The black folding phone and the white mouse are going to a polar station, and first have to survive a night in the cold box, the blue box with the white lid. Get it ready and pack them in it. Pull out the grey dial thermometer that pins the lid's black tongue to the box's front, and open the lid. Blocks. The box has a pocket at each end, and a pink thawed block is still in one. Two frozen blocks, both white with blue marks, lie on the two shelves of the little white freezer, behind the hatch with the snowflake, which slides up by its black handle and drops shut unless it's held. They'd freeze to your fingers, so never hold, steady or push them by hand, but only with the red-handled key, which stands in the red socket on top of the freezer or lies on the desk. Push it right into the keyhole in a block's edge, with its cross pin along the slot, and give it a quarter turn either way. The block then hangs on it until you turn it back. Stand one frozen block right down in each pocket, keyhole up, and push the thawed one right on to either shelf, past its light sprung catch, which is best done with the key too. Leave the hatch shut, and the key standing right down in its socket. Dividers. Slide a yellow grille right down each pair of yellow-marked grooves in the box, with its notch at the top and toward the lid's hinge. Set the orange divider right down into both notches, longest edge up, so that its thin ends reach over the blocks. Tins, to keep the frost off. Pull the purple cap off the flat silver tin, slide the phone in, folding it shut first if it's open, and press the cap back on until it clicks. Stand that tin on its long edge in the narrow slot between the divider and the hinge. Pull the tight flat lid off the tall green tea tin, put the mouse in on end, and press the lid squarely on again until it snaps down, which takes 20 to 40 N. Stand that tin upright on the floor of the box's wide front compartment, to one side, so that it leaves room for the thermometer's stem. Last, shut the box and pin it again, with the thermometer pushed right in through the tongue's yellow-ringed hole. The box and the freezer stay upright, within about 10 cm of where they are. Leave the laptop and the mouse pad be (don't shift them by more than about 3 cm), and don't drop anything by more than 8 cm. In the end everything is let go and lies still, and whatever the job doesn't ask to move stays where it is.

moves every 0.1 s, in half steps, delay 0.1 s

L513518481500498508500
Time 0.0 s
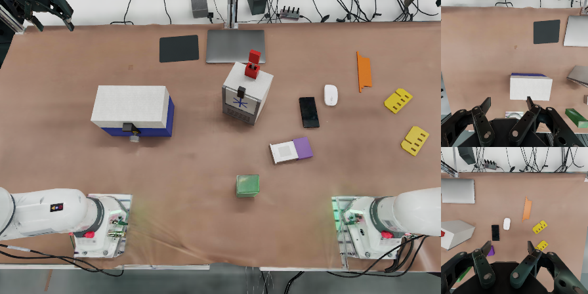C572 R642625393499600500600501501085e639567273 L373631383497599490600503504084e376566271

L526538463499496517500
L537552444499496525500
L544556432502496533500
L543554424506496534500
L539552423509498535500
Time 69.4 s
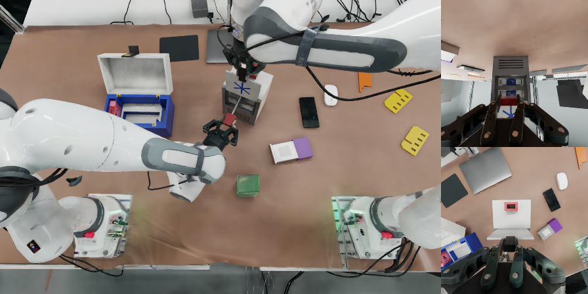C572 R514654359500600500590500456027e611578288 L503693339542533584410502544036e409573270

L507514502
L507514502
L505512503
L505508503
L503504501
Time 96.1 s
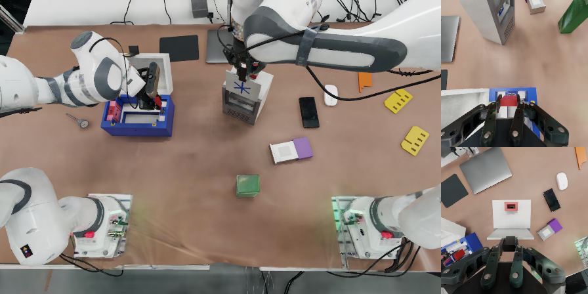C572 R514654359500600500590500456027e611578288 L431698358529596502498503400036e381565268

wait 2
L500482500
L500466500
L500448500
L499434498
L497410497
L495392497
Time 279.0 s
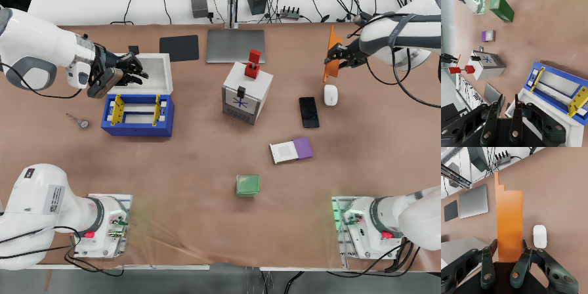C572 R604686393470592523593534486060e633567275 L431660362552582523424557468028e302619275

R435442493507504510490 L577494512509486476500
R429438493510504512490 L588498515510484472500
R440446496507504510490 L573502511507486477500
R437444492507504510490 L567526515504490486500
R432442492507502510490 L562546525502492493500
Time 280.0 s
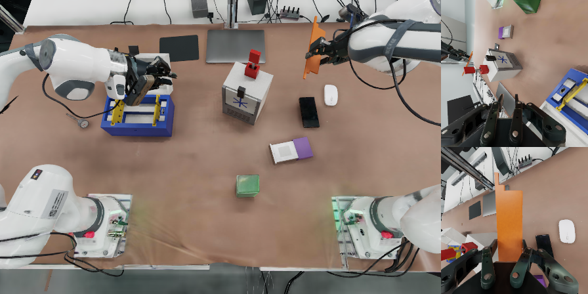C572 R579670386461587530589544490060e635565264 L453666366563571531437570468028e308620290

R437446494506502506490 L503504518502492499500
R435444493504500507490 L502504514502494499500
R435442493504498507490 L502506514502494499500
R426438491504498507490 L503506510
R436444497504498505490 L504504507
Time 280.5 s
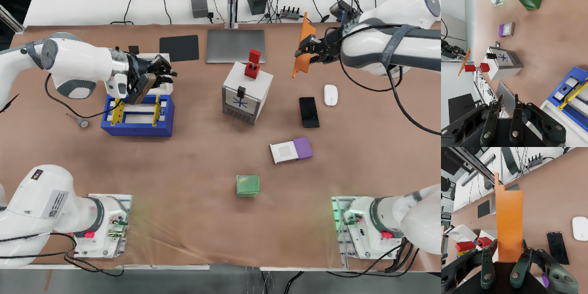C572 R567663382457585531587548492060e635564261 L453666367563570533438571467028e309620291

R432440498504498505490 L505502503
R429440499504496505490 L505500503
R420436498503494503490
R434444502503494501490
R430446499501492502490
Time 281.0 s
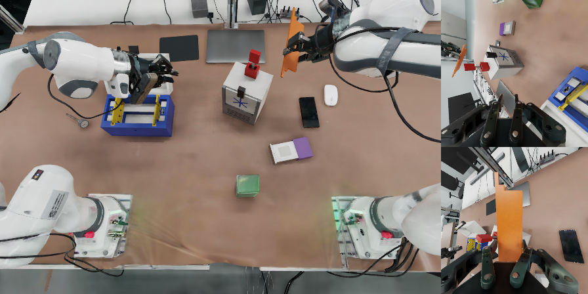C572 R554656378452582531586551496060e634564259 L454666368562570534438571466028e310620292

R427448495498490501490
R420446491497488499490
R432454498497492499490
R429460499497490497490
R422466499495486497490
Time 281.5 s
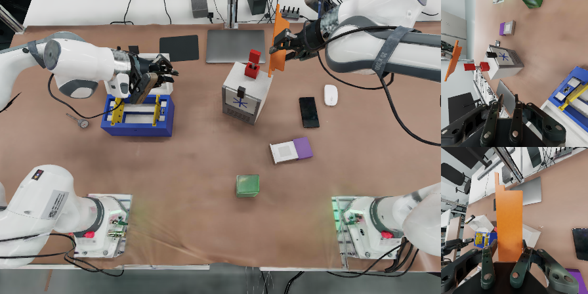C572 R541648373448581528585553501060e633564258 L454666368562570534438571466028e310620292

R411468498492484496490
R423474507494486495490
R416486511492484496490
R410496513490482495490
R400500510488478495490
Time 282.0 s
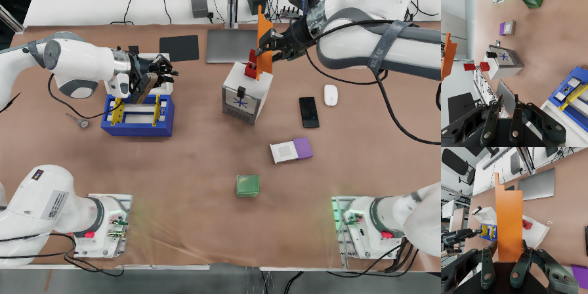C572 R530644367446581520584554507060e631564259 L454666368562570534438571466028e310620292

R413500516492482496490
R412510519491480499490
R409520518489476499490
R400526514488472502490
R412520519490478503490
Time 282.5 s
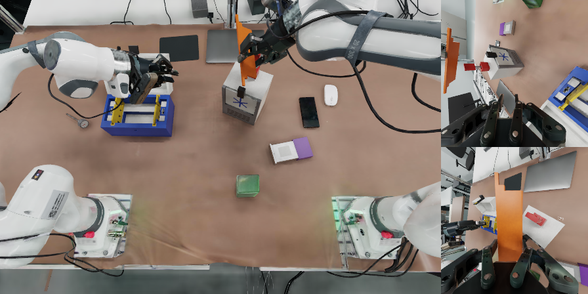C572 R516645363445583508583553514060e625566266 L454666368562570534438571466028e310620292

R408528520491478505490
R408536520490478507490
R400542516488474508490
R417534522490480507490
R415540524490480507490
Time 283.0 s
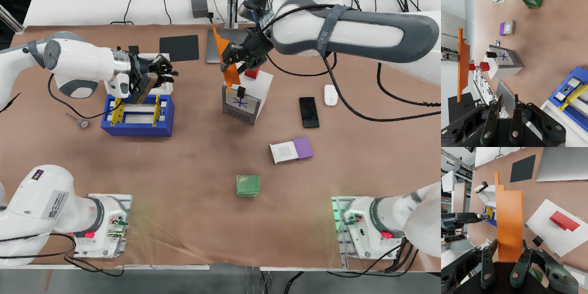C572 R501653361444582494580556522060e616571276 L454666368562570534438571466028e310620292

R413544525490480509490
R407550525489478512490
R420542527491482511490
R421546529491482511490
R419550529491482511490
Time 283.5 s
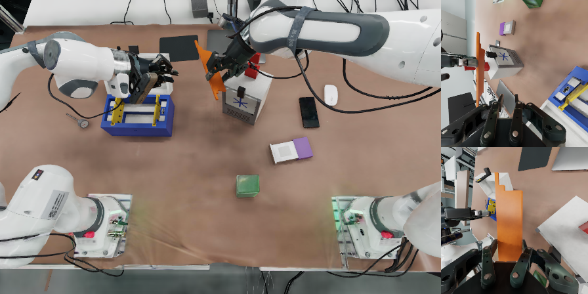C572 R490661359442580484575560527060e608577285 L454666368562570534438571466028e310620292

R417552528490482514490
R425544529491484511490
R432542531491486511490
R441534531491488511490
R447528531493488513490
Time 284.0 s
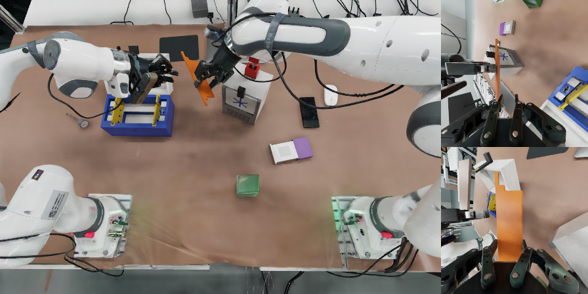C572 R478671359441577474570564532060e600587294 L454666368562570534438571466028e310620292

R453524529493490511490
R461520529495492510490
R465516530495492510490
R471514528494494508490
R473512527494494508490
